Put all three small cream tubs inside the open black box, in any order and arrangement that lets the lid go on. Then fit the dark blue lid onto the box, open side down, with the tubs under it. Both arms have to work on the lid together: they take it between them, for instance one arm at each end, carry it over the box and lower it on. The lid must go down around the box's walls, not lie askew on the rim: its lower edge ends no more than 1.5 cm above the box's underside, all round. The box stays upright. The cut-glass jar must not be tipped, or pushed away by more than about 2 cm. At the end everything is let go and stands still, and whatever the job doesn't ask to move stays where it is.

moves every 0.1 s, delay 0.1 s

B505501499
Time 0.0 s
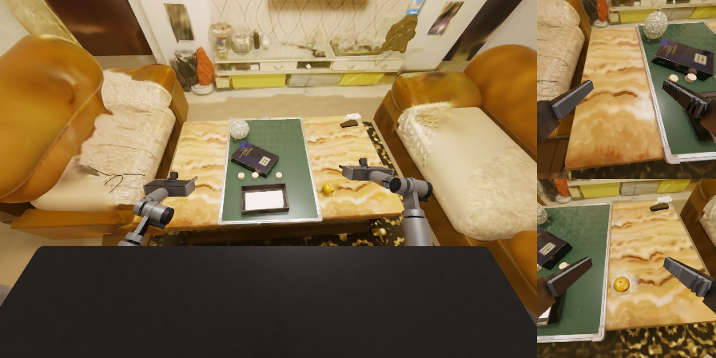C558 R598673376499568573600503499092e602631250 L405680366501564576600501497092e399633236 E500558

R500502499 B510502501
R500502499 B515502501
B517503501
B518503502
B518504502
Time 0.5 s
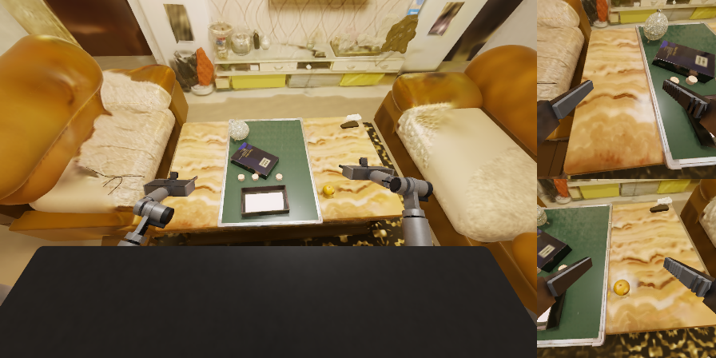C558 R598675374499568573600503499092e603633248 L405683364501564576600501498092e399636233 E500558

B518504502
B518504502
B518504502
B518504503
B518504503
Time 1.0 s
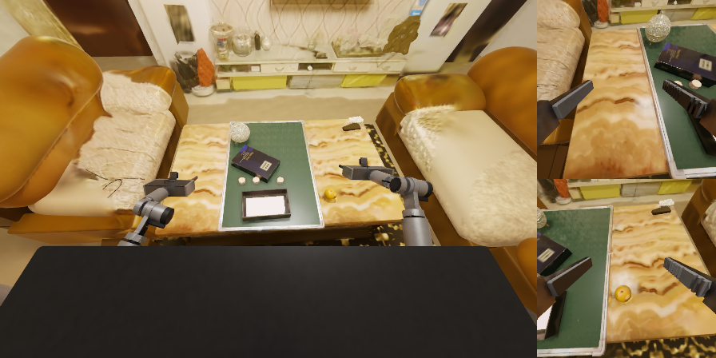C558 R598673381498568573600503500092e603632254 L405681369501564576600501498092e400634238 E500558

B518504503
B518503502
B518503502
B517503502
B517504502
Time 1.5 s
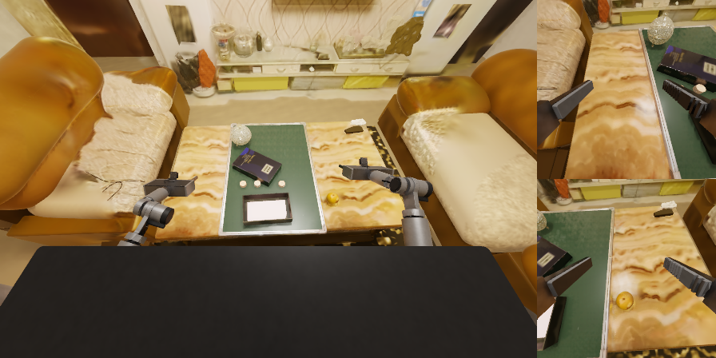C558 R596672378499568573600503499092e601631251 L404680367501564576600501498092e398633237 E500558

B517504502
B518504503
B518504503
B518504503
B518504502
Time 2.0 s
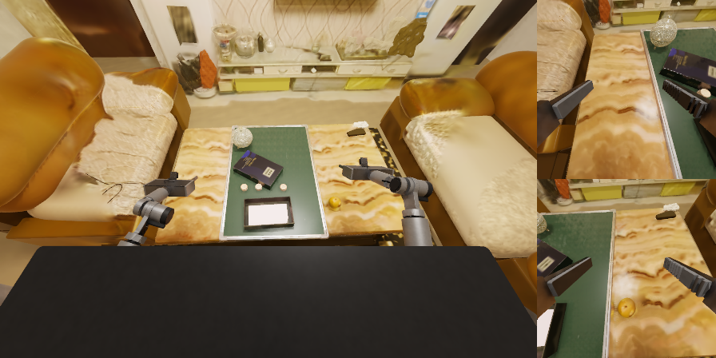C558 R598675378498568573600503500092e604633252 L405683366501564576600501498092e400635235 E500558

B518504502
B518504502
B518504503
B518503503
B518503503
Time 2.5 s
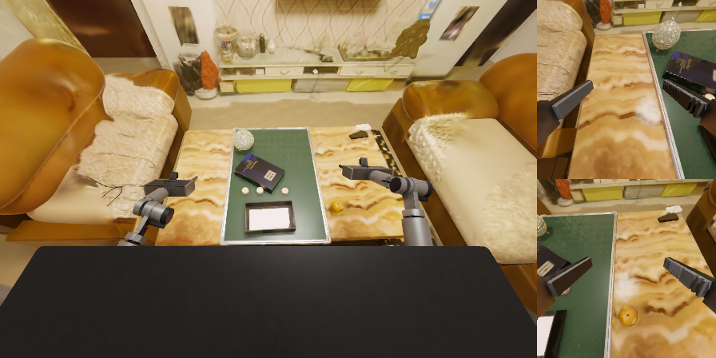C558 R596672384498568573600503500092e601630257 L403680371501564576600501498092e398633241 E500558

B518503502
B518504502
B518504502
B518504503
B517504503
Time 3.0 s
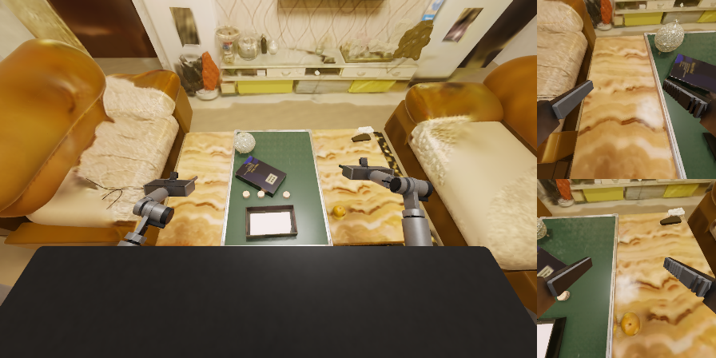C558 R597673377499568573600503499092e602631251 L404681366501564576600501498092e399634236 E500558

B517504502
B518504502
B518504503
B518503503
B518503503
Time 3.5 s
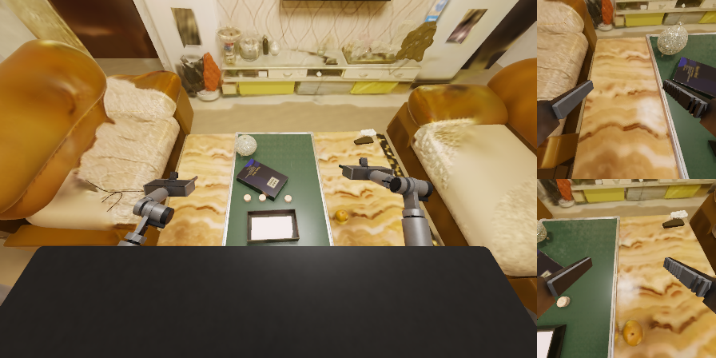C558 R600674377499568573600503500092e605632250 L407682366501564576600501498092e401634236 E500558

B518503502
B518504502
B518504502
B518504503
B513503502
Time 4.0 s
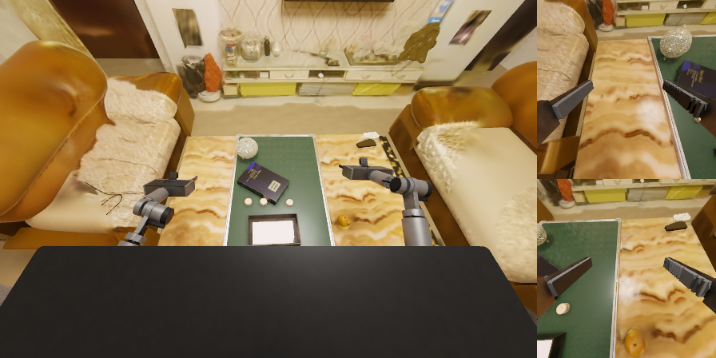C558 R596667383498568573600503501092e603625256 L404675370500564576600501499092e399628239 E500558

B508502501
hold
hold
hold
hold
R488496496499497500478 L513495499498502500478
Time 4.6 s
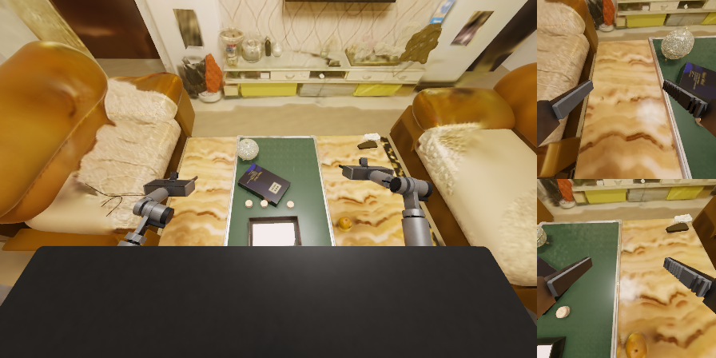C558 R599675376499568573600503499092e603634250 L406683366501564576600501497092e400636237 E500558

R477493492497495499478 L525491497496504501478
R464490489495493498487 L538485496495507501487
R454487486495491498500 L547481495494508501500
R449485485495489498500 L551480494493508501500
R449485484494489498500 L552479494493509502500
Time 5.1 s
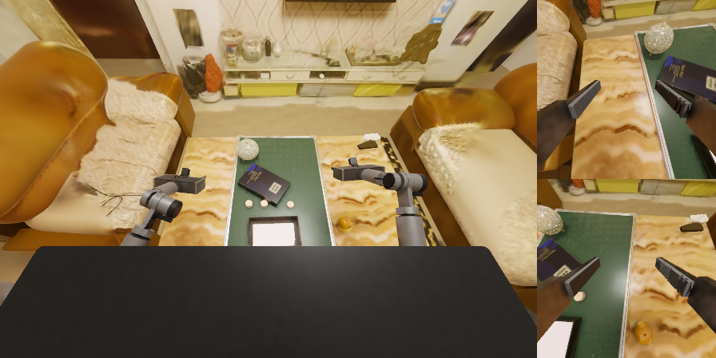C558 R579670369491575566599500514071e598634253 L427676363509573568599502485072e405636243 E500558

R448485484494489498500 L554477496493509502500
R448485484494489498500 L554478495493509501500
R448485484494489498500 L554478495493509501500
R448484484494489498500 L553479495492509501500
R448484484494490498500 L554477496493509501500
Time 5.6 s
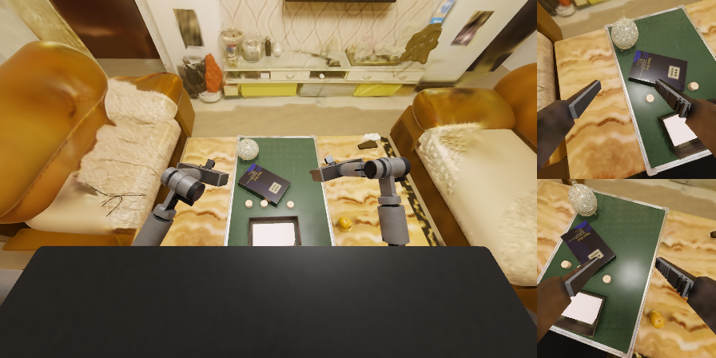C558 R551663360482583553594499534071e587631261 L455665360517582555595502468072e418632258 E500558

R451484486494490498500 L551478495494509501500
R460487488496491499500 L542482496495507501500
R470490491497494499500 L532486498496505501500
R484495495498497499500 L517492499498503500500
R495498500 L504497500
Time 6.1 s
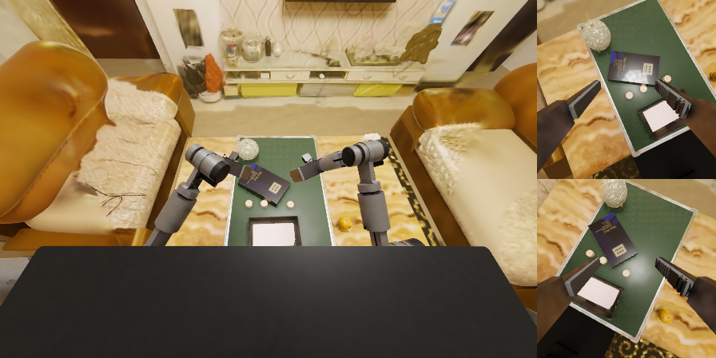C558 R532656355477586545589500546071e578628268 L476656358522586545590500457072e430626269 E500558

hold
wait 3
R500507500e501507499 L500507500e500506501
R500514500e501515499 L500514500e500513501
R500518500e500518499 L500518500e501517501
R500518500e500519499 L500518500e501518501
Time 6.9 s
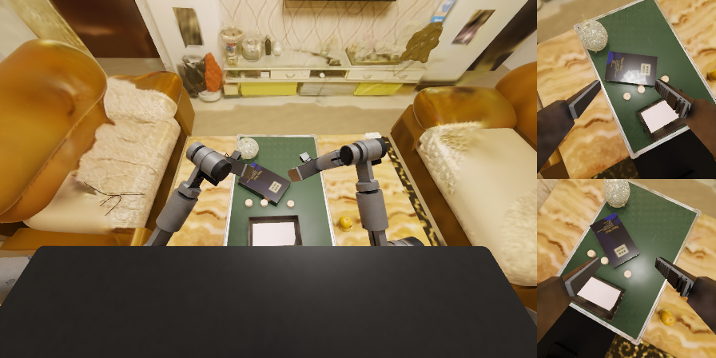C558 R532658355477587545589500546071e577628268 L476658358522586545590500457072e431627269 E500558

R500518500e500519500 L500518500e501517501
R500518500e501518500 L500518500e500517501
R500517500e500518499 L500518500e500517501
R500517500e500518499 L500518500e501517501
R499518500e500518499 L500518500e501517501
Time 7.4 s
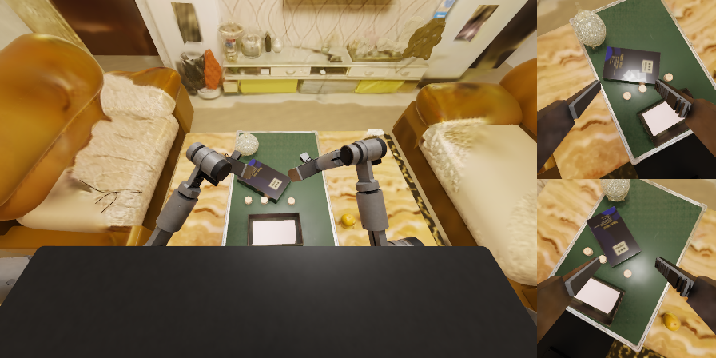C558 R534659355477587545588500547071e579629269 L477659358522586546590500457072e433628269 E500558

R500518500e500518500 L500518500e501517501
R500518500e501519500 L500518500e500517501
R500518500e500518500 L500518500e500517501
R500517500e500518499 L500517500e501517501
R500517500e500518500 L500517500e501517501
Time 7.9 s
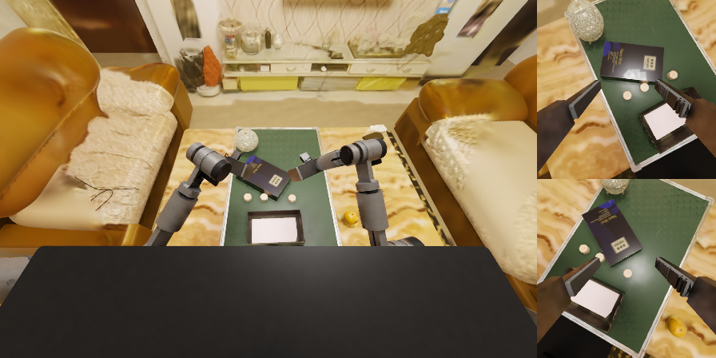C558 R529656359477587545589500546071e574627273 L472656362522586545590500457072e427625273 E500558

R500518500e500518500 L500518500e500518501
R500518500e500518499 L500518500e500518501
R500518500e500518500 L500518500e501517501
R500518500e501518500 L500518500e501517501
R499518500e500518500 L500518500e501517501
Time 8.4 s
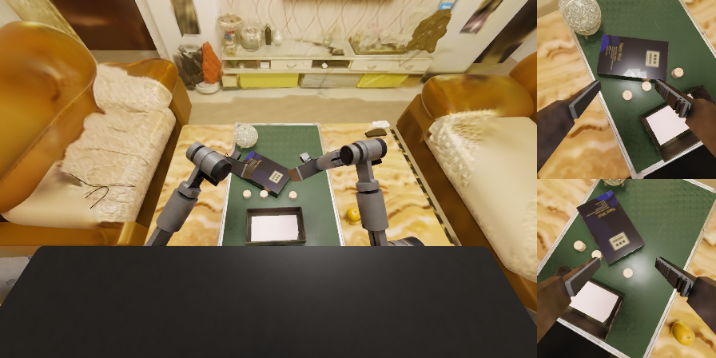C558 R533657358477587544588500547071e578627271 L476657360522586546590500457072e432625271 E500558

R499518500e500518500 L500518500e501517501
R500518500e500518500 L500518500e500517501
R500517500e500518499 L500518500e500517501
R500517500e500518500 L500518500e501517501
R500518500e500518500 L500518500e501517501
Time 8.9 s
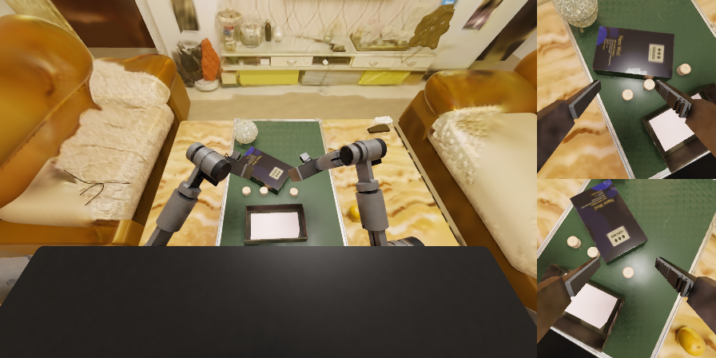C558 R532655357477587544588500547071e578625271 L476655359522586546591500457072e431624271 E500558

R500518500e500518499 L500517500e500517501
R500518500e500518500 L500517500e500517501
R500518500e500518500 L500518500e501517501
R500518500e500518500 L501518500e501518501
R500518500e500518500 L501518500e501517501
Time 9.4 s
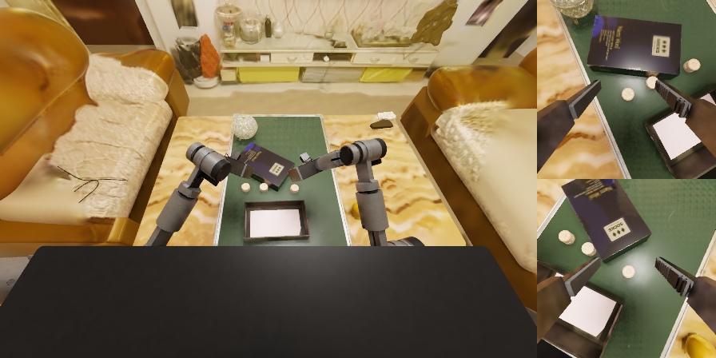C558 R532660356477587545589500546071e577630269 L475660359522586545590500457072e430629270 E500558

R500518500e500518500 L500518500e500517501
R500517500e500518500 L500518500e500517501
R500518500e500518500 L500518500e501518501
R500518500e500518500 L500518500e501517501
R500518500e500518500 L500518500e500517501
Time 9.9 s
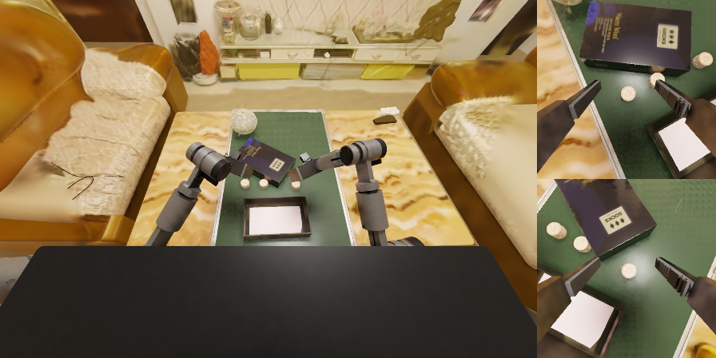C557 R530656357477587544589500546071e576625271 L474656360522586546590500457072e429624271 E500558

R500518500e500518500 L500518500e500517501
R500512500e500512500 L500512500e501511501
R500505500e500506500 L500506500e501505501
R500503500e500503500 L500503500e501503501
R499503500e500504500 L500503500e501504501
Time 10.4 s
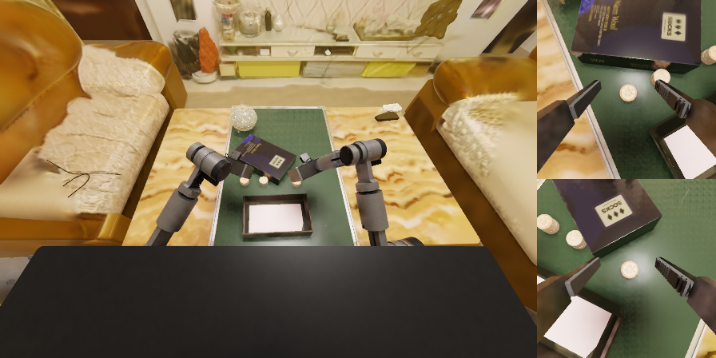C558 R535656357477587545589500546071e580627270 L479656360522586545590500457072e434625271 E500558

R500503500e500505501 L500503500e501504502
R500503500e500506501 L500503500e501505502
R500503500e499506502 L500503499e501506502
R500504501e500505500 L500504500e501504501
R500503500e500504500 L500503500e501503501
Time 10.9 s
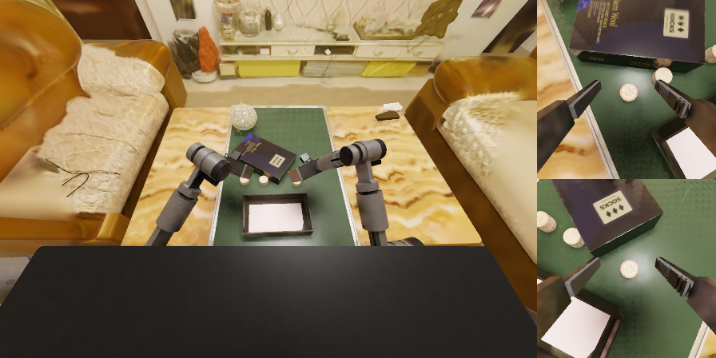C557 R530653359477587544588499547071e575623272 L473652361522586545590500457072e429621272 E500558

R500503500e500504500 L500503500e501504502
R500503500e499505501 L500503500e501504502
R500503500e499506501 L500503500e501505502
R500503500e499507502 L500503500e502506503
R500503500e500505501 L500504500e501505501
